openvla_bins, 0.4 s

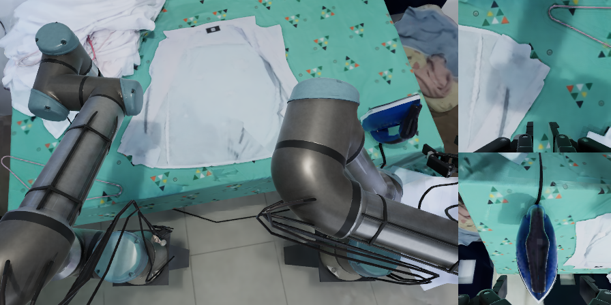R 538 -25 817, -23 -54 81, -96 24 -11, 88. L -358 -137 951, -1 32 95, -98 17 -6, 21. Camera 1013, 0 -32 -95

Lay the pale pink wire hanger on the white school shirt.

127 128 129 128 127 128 255 58 202 152 129 93 24 64
